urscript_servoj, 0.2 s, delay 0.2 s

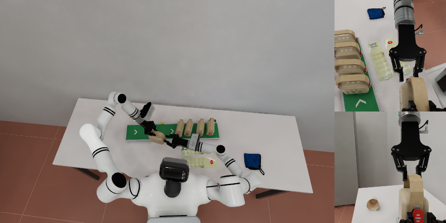R joints 11 99 -118 -92 116 42 -89, 321 32 265, 31 93 -21, 95 -32 0, 27. L joints -65 -71 118 59 -114 -94 77, 342 106 319, -19 -50 -85, -95 32 2, 22. Camera -120 2 1398, 49 2 -87, 1 -100 -2
servoj([0.1918, 1.7324, -2.0583, -1.5982, 2.0288, 0.7256, -1.5485]) # right
rq_move(146) # right
servoj([-1.1357, -1.2356, 2.0611, 1.0221, -1.9925, -1.6409, 1.3499]) # left
rq_move(165) # left

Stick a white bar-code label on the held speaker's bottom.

servoj([0.1191, 1.6908, -2.0147, -1.6069, 2.0812, 0.8111, -1.6100]) # right
rq_move(144) # right
servoj([-1.1350, -1.2343, 2.0618, 1.0237, -1.9950, -1.6375, 1.3498]) # left
rq_move(253) # left
